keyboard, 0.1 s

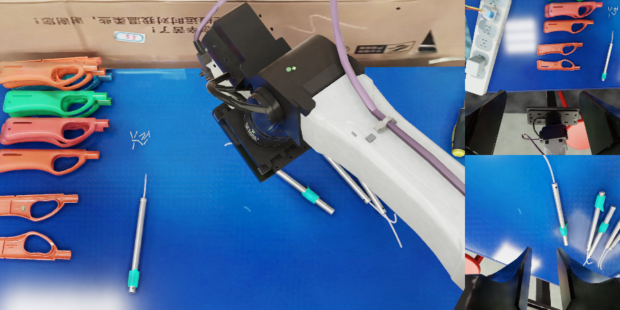R 50 699 263, -12 97 20, 81 -2 59, 29. L -354 500 237, 2 89 46, 100 0 -4, 87. Camera 817, 0 93 36, 100 0 0

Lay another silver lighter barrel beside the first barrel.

R> d4 f8 w3 k1 q1 l1
